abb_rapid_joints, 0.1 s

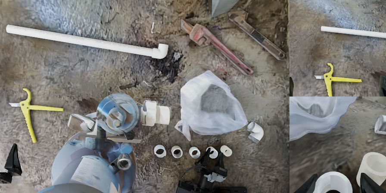R joints 74 89 10 -25 72 102, 179 -186 37, 89 -34 -31, -35 -94 3, 48. L joints 65 92 95 -60 50 48, 273 511 306, 84 0 -55, 1 -100 2, 98. Camera 497 129 1060, -10 -4 -99, 2 -100 4
T_ROB_R: MoveAbsJ [73.6,88.6,10.4,-25.1,71.6,102.1], vmax, fine, tool0;
T_ROB_R: g_MoveTo 48.3;
T_ROB_L: MoveAbsJ [65.4,92.1,95.0,-60.3,49.6,48.2], vmax, fine, tool0;
T_ROB_L: g_MoveTo 98.2;

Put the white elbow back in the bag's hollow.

T_ROB_R: MoveAbsJ [72.8,74.3,13.6,-38.5,70.6,100.5], vmax, fine, tool0;
T_ROB_R: g_MoveTo 48.9;
